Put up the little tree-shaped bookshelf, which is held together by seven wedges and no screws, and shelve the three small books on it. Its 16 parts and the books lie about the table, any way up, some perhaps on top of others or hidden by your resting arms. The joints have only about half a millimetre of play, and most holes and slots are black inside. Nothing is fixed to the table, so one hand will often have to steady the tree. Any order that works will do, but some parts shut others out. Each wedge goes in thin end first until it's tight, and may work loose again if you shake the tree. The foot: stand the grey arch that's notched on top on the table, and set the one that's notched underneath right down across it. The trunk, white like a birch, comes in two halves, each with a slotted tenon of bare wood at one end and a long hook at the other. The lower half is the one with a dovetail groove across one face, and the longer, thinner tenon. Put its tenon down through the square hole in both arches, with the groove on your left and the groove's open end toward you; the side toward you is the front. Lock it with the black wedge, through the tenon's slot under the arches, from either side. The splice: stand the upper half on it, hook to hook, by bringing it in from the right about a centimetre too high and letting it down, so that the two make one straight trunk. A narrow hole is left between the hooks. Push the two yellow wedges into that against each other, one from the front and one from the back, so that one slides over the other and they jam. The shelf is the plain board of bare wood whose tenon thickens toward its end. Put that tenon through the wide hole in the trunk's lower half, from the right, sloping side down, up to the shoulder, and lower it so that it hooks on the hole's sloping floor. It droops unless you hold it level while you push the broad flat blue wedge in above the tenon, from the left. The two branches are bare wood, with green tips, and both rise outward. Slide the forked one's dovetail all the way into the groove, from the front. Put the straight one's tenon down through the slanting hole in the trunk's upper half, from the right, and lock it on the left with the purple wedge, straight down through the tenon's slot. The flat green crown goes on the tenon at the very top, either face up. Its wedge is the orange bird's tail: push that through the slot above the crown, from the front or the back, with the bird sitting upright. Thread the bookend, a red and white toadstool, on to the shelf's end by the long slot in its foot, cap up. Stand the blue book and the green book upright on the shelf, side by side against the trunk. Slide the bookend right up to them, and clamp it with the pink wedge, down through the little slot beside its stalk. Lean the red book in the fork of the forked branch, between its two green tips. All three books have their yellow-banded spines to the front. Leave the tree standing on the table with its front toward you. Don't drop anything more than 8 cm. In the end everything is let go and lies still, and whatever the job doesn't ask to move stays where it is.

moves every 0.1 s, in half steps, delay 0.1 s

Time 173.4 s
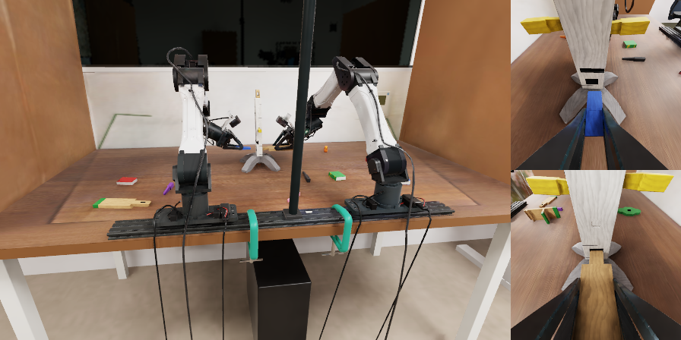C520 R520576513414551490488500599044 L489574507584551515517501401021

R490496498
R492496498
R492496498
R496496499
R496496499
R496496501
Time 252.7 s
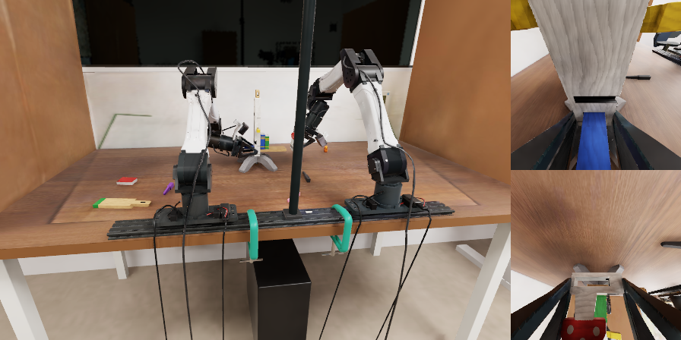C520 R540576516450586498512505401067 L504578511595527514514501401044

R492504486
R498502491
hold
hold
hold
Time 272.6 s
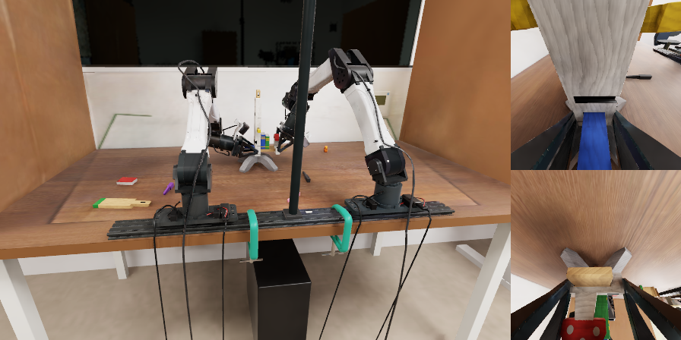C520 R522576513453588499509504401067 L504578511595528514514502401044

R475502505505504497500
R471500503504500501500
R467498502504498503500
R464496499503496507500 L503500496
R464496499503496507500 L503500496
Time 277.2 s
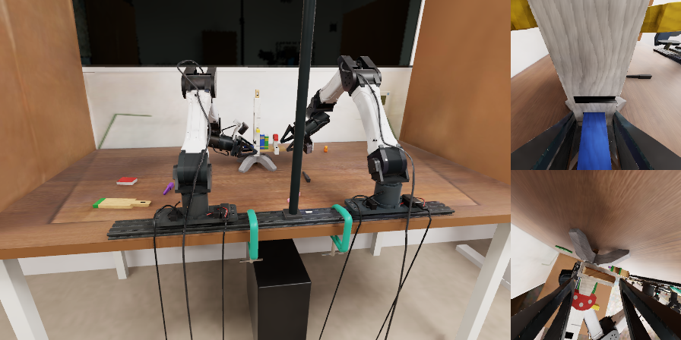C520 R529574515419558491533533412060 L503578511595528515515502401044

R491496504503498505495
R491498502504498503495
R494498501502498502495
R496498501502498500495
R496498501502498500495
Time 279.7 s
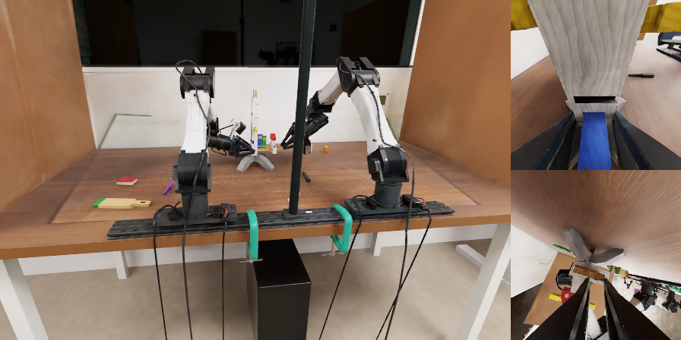C520 R527574515418557489535533412020 L501578513594528517517502401044

R503492507504502503495 L512500492
R503492507502502502495 L512500492
R503492507502502502495 L514500491
R503492507504502503495 L514500491
R503492507504502503495 L514500491
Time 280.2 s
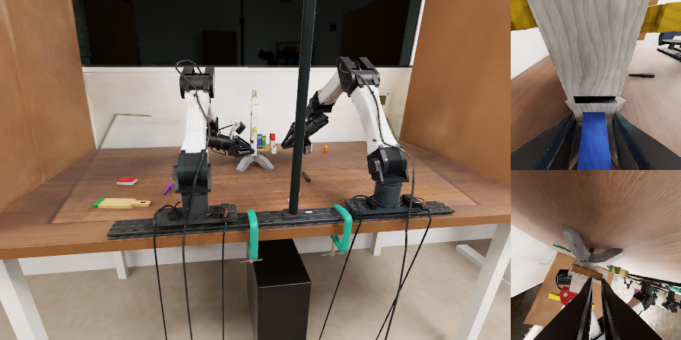C520 R527574515418557489535533412013 L500578513594529517518502402044

R503492507504502503495 L516500489502506498490
R503492507504502503495 L516500489503506496490
R504494501500502500495 L516500489503506496490
R505498495 L512500490
R507502497 L508500491
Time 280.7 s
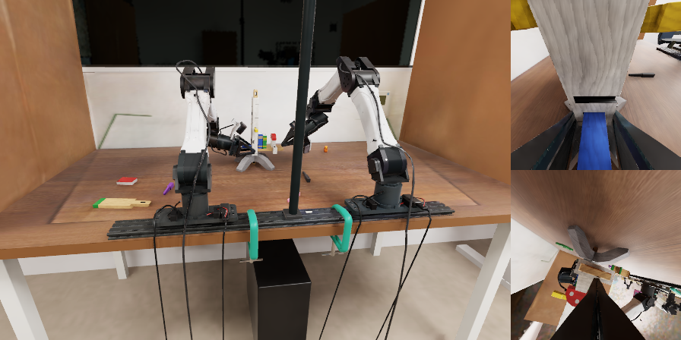C520 R527573516417555491534537413000 L501577513594528517516503401044

R507502497 L507500493
R507502497496502497508 L505500493
R505502497 L505502493
R505502497 L505502495
R505504497 L505502497
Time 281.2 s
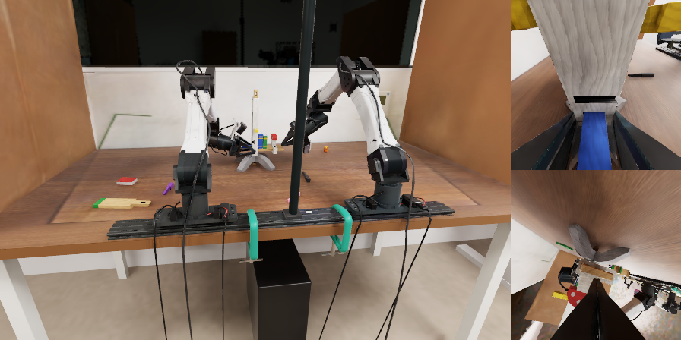C520 R527573516417555491534536413000 L502577512595528516516504401044

R503504496 L502500498
R503504496
R503504496
R502506498
R502506498
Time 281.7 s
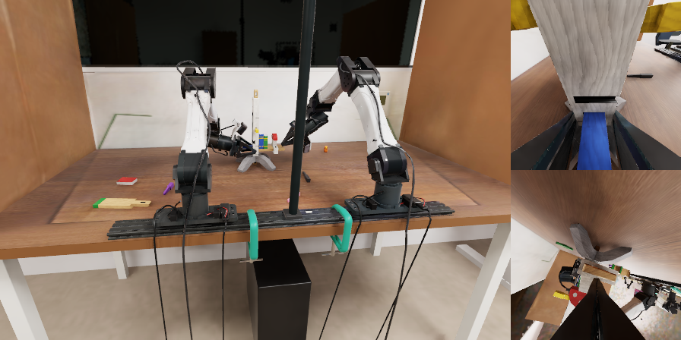C520 R527573516417555491534536413000 L502577512595527515515503401044

R502506498
R502506498
R496506499
R489506502
R490504500
R487504504
R481504504
R479504504502500498500
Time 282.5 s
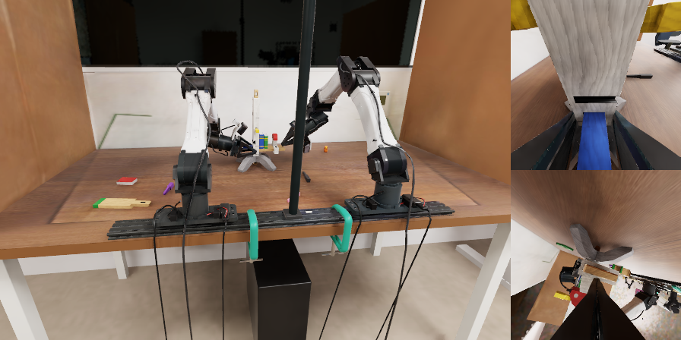C520 R527573516417555491533535412000 L503577512595527515515503401044

R475502505
R473502505
R475502503
R473502505
R468502506
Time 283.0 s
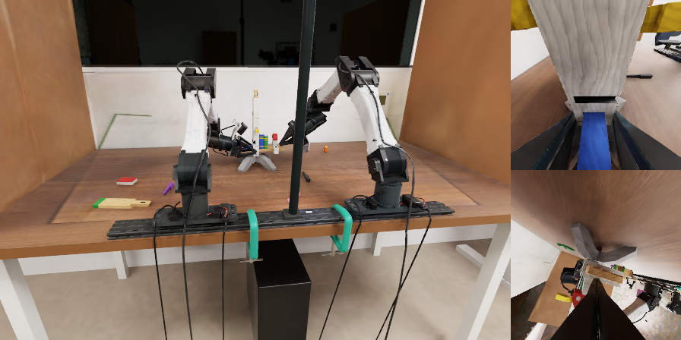C520 R525573516417556492532534412000 L503577512595527515515503401044

R470502506
R473502505
R476502506
R475502505
R475502505
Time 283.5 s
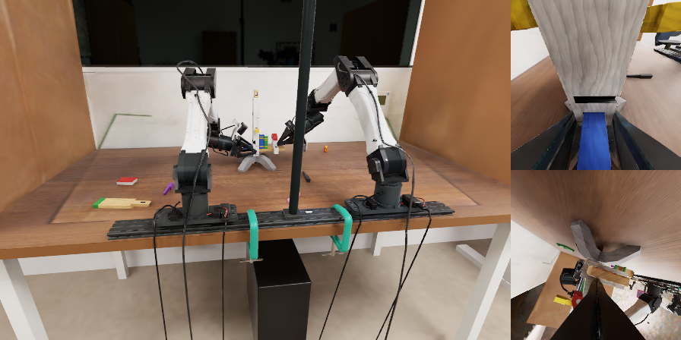C520 R522573516418556492532534412000 L503577512595527515515503401044

R475502505
R475502503
R473502503
R473502503
R473502503
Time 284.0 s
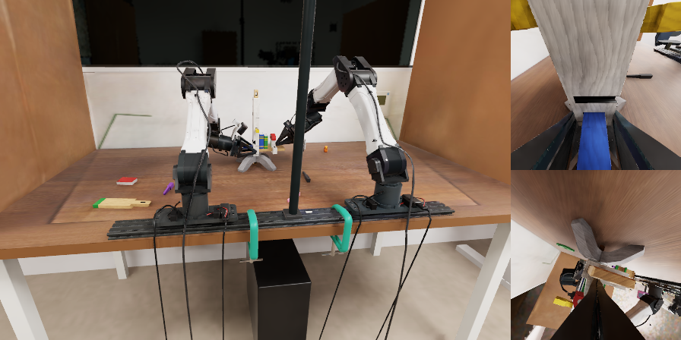C520 R520573517418557492532534412000 L503577512595527515515503401044

R473502503
R473502503
R473502503
R473502503
R473502503
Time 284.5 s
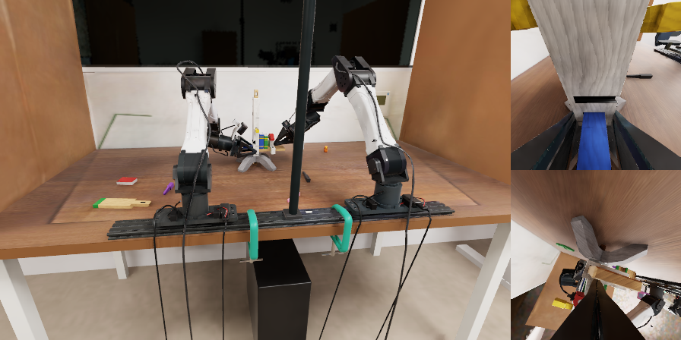C520 R519573516418557492532534412000 L503577512595527515515503401044

R471502503
R473504503
R473504503504496503500
R473504503
R473504501
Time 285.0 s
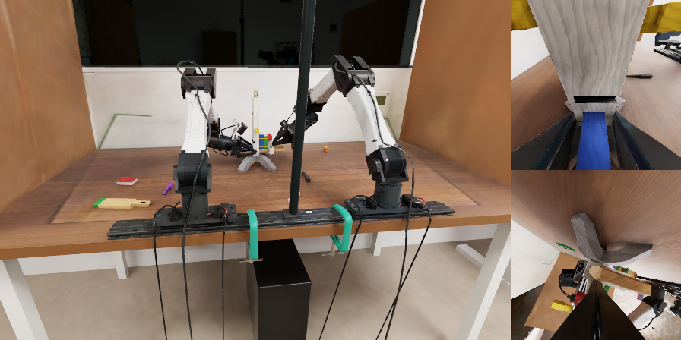C520 R517573516418557493532535412000 L503577512595527515515503401044

R473504501
R474504499
R472504499
R472504499
R470504498
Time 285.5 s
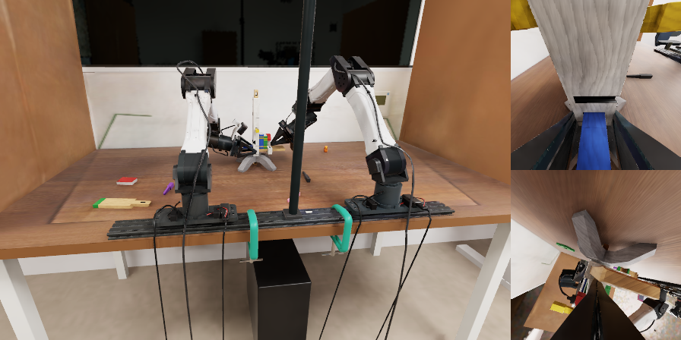C520 R516573517418557493532535412000 L503577512595527515515503401044

R470504498
R470504496501496504500
R472504497503496505500
R473504495501494504500
R474504489499494504500
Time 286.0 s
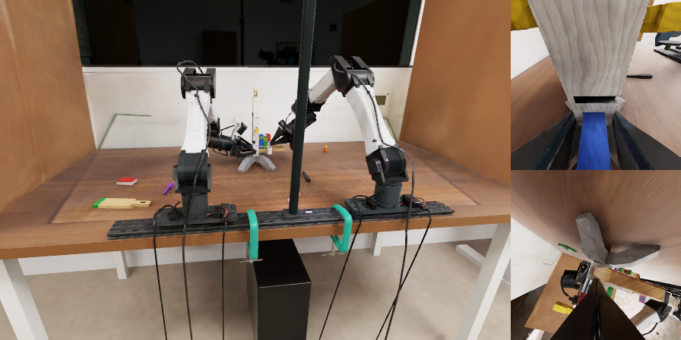C520 R515573518419558495531536412000 L502578512595527515515502401044

R474504489499494504500
R476504489499494504500
R500500500500500500500
L504500499
L504500499
hold
R504500501
R510500500498500502500
R516500501
R518498503
R516498503
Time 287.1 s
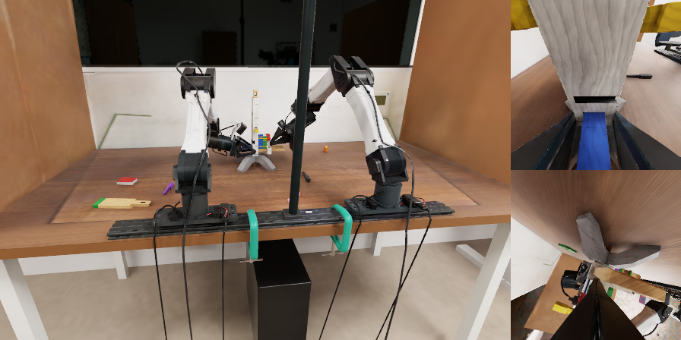C520 R515573518419558495531536412000 L502578512595527515516502401044

R513498505
R513498505
R513498505
R513498505
R509498504
R506498503
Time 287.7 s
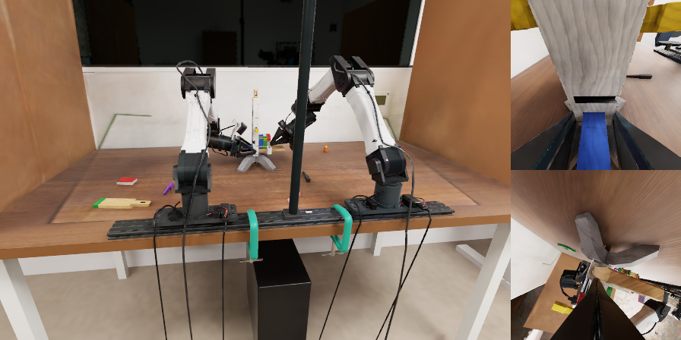C520 R515573517419558494532536412000 L502578511595527515515502401044

R503498505
R503498505
R501498504
R501500504
R501500504
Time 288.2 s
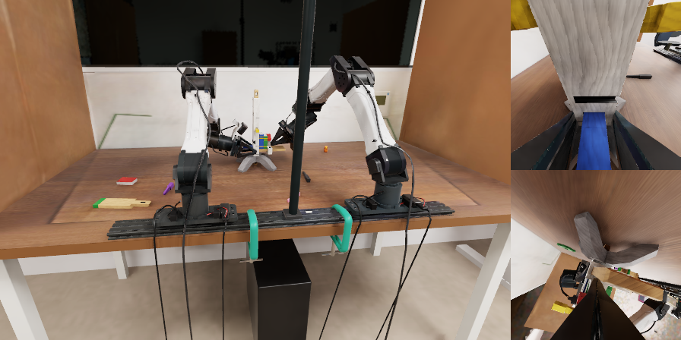C520 R516573517418558494532536412000 L503578511595527515515502401044

hold
hold
hold
hold
hold
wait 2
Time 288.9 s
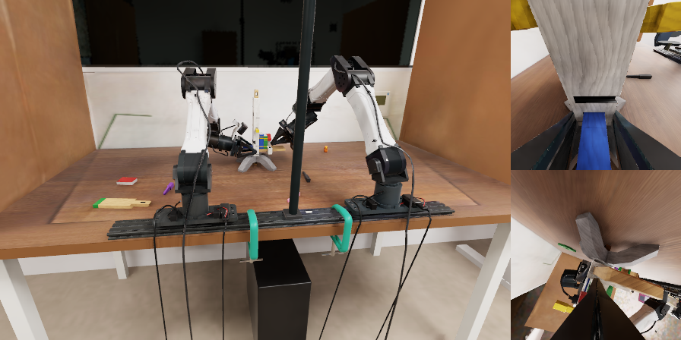C520 R516573518418557494531536412000 L503578511595527515515502401044

hold
R501502494500498500500
R504502489
R507502485500496502500
R508504479
R511506474498494502500
R510506471496494501500
R504508478498496498500
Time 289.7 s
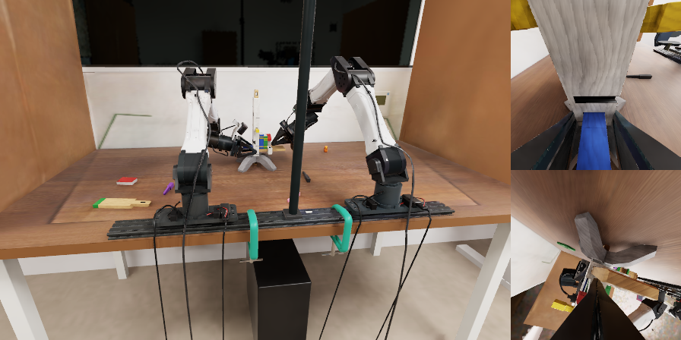C520 R517573517418556493533537413000 L503578511595527515515502401044

R497510485501500496500
R497510485
R495506485500498498500
R493504484502498498500
R493502484504496501500
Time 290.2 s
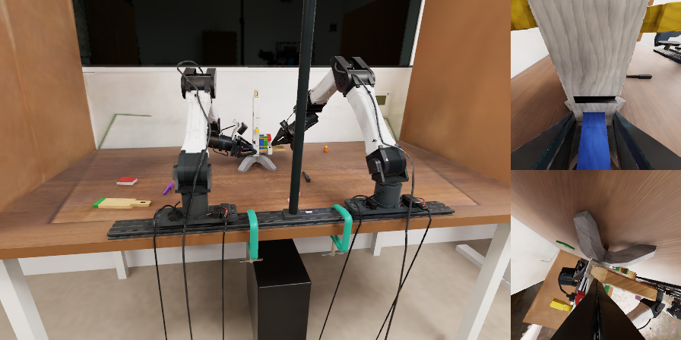C520 R517573517417555493533538413000 L503578511595527515515502401044

R492502478498496500500
R489502471494496499500
R489502471494496499500
R489506473491500494500
R489510473489502492500
R486510479493502493500
R485510485500502492500
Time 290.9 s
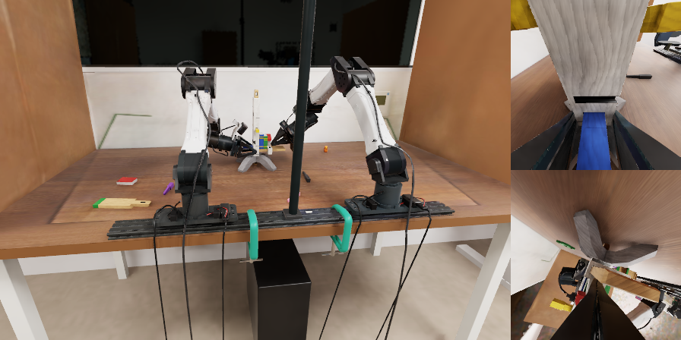C520 R516573517417555493532537413000 L503578511595527515515502401044

R481508480499500494500
R481506474499496496500
R481504470497494495500
R481504472499494496500
R481504472499494496500
R481504472499494496500
R481504472499494496500
R481504472499494496500
R483504472499496496500
R483504474499496496500
R483504472499496496500
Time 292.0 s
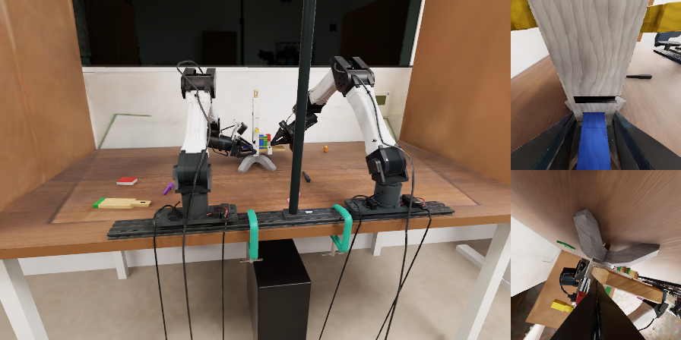C520 R515573517417555493531537412000 L502578511595527515515502401044

R491506484
R499508496496498499500
R503508505498500502500
R506508511
R509508516
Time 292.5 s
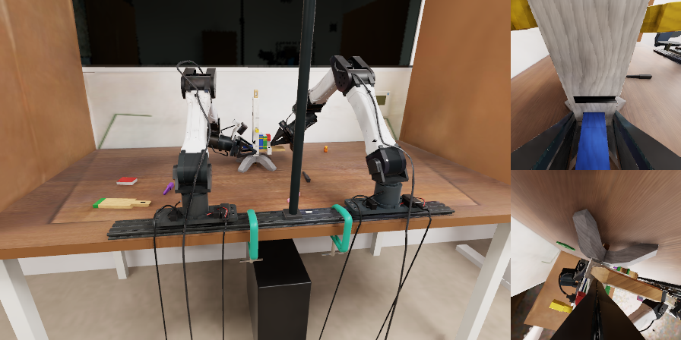C520 R516573516418556493532537413000 L502578511595527515515502401044

R511508518498502502500
R512504511499502504500
R512500502502500502500
R512500502
R512500502
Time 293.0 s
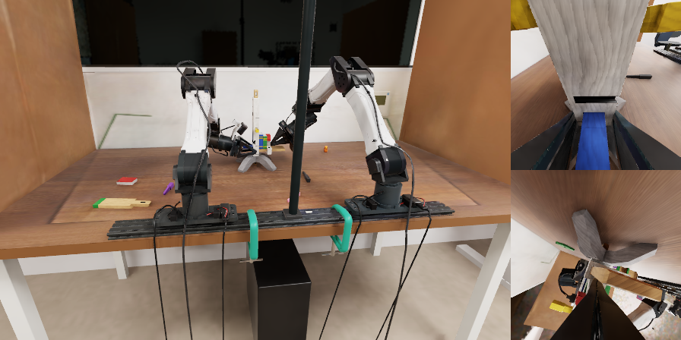C520 R516573516418556492533536413000 L502578511595527515515502401044

R512500502
R512500502
R512500502
R512500502
R510500502
R508500500
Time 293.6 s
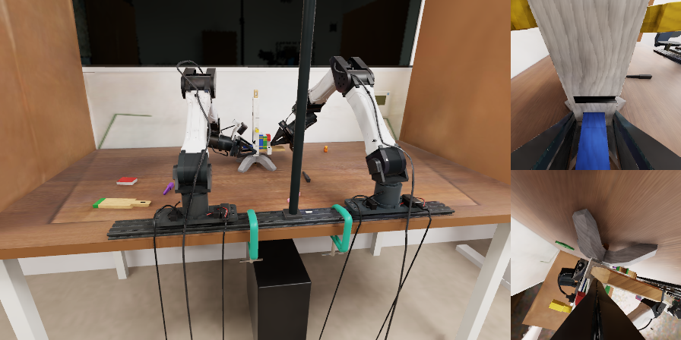C520 R516573516418556492533537413000 L502578511595527515515502401044

R506500501
R506500501
R506500503
R506500503
R504500503
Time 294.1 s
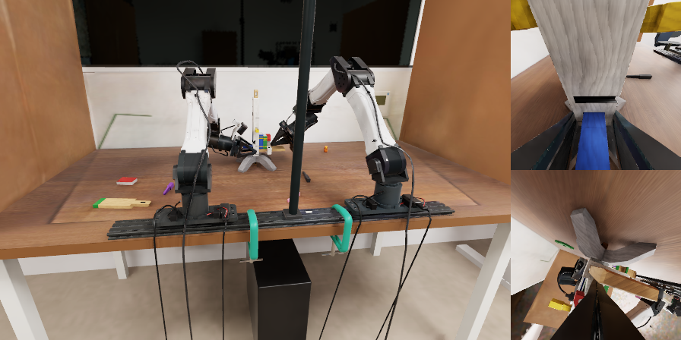C520 R516573516417555491533536413000 L502578511595527515515502401044

R504500503
R513500505
R526502505
R533500508
R535500509
R535490509509500496540
R537478511514500492540
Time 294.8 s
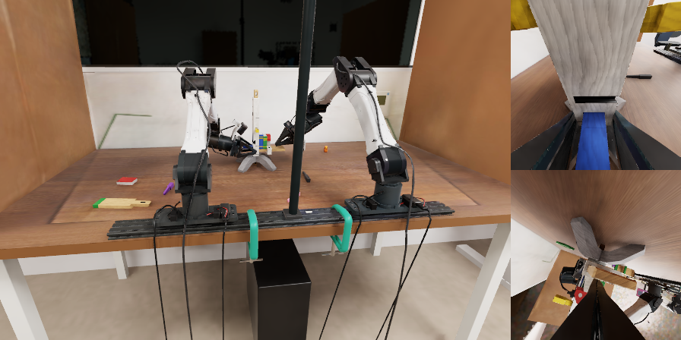C520 R521572516416554491532535412011 L502578511595527515515502401044

R538492495509498487520
R536506483505496485500
R532506472505494483500
R533502468507494483500
R521492453510490482500
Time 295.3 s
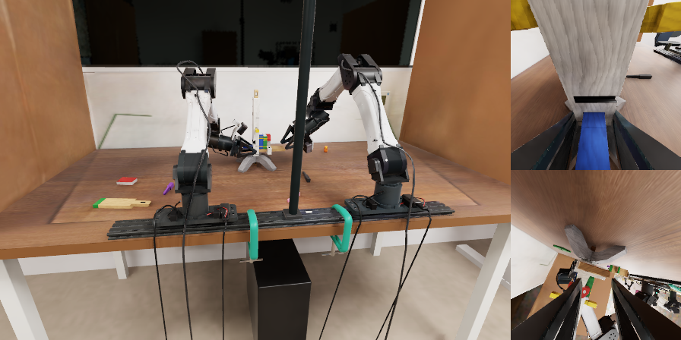C520 R529573512420560490535531412041 L503578511595527515515502401044

R513478441512488480500
R511470431514488478500
R514472427513488476500
R505480442510490480500
R504484440508490479500
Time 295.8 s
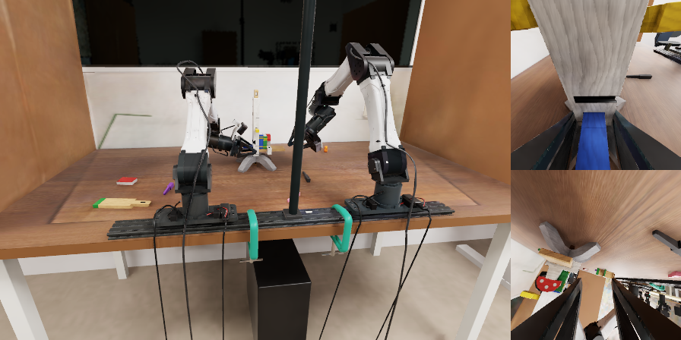C520 R534571499430570487543528414041 L503578511595527515515502401044

R505488432509490477500
R504486429507490477500
R500482429509490477500
R500484425507492477500
R501486421505494476500
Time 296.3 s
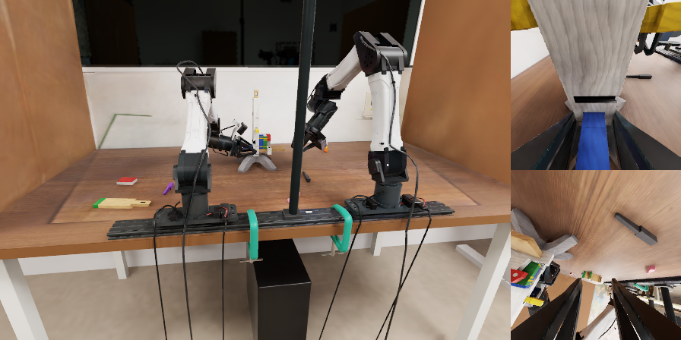C520 R536569484441579485552524418041 L503578511595527515515502401044

R501488421505494474500
R502492419505496474500
R501494421505496474500
R501496421503496474500
R501498421503498474500
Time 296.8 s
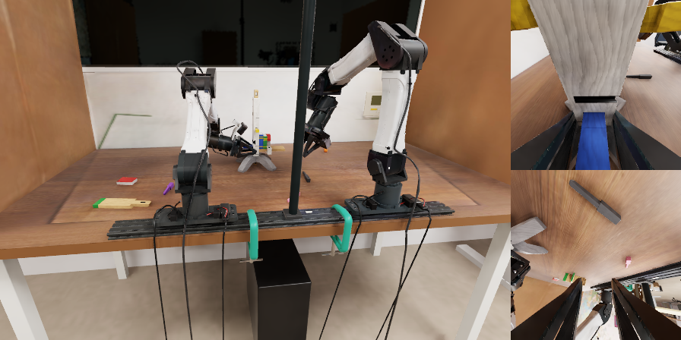C520 R537567466454587483560517422041 L503578511595527515515502401044

R501502423503498474500
R501508423505498473500
R498516426505498473500
R499520433505500473500
R500514457504504478500
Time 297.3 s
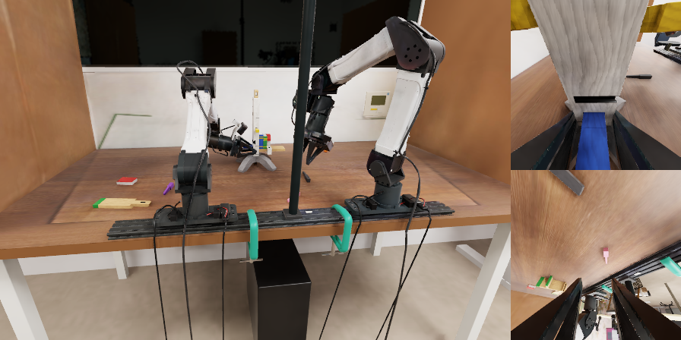C520 R536569447469593481568508427041 L503578511595527515515502401044

R498522477505506485500
R494528487506506491500
R492532488503504493500
R489526492505502495500
R489524494503502494500
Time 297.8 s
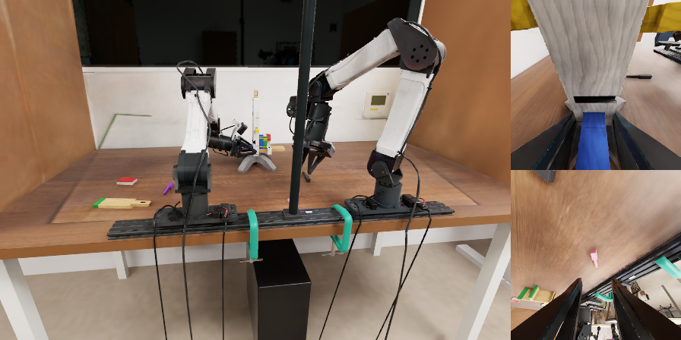C520 R536574441476595482568502426041 L503578511595527515515502401044

R491524494503502494500
R491522494501502494500
R493522495501500494500
R491522494
R491520496
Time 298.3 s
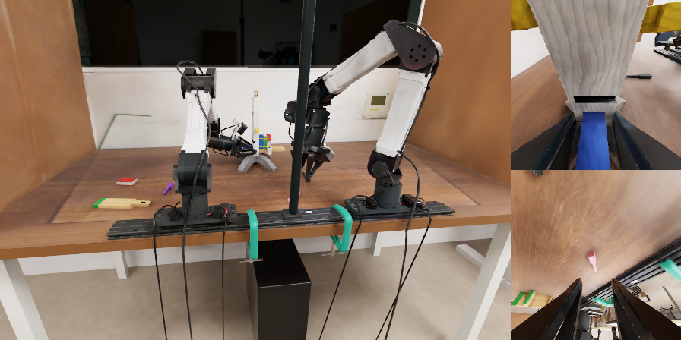C520 R536578440478596482567501426041 L503578511595527515515502401044

R492514498
R492508498
R492506500
R492506500
R492506500
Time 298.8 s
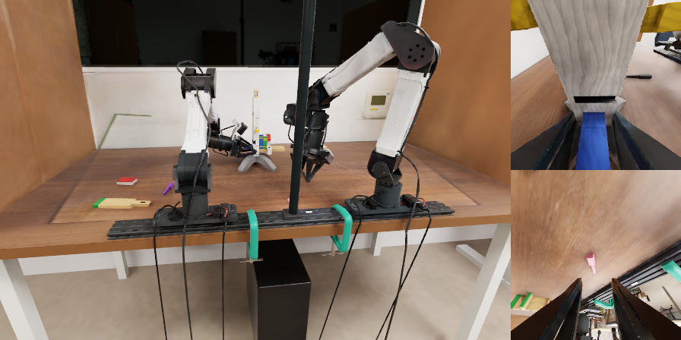C520 R535579439479596482567501426041 L503578511595527515515502401044

R492506500
R496504501
hold
hold
hold
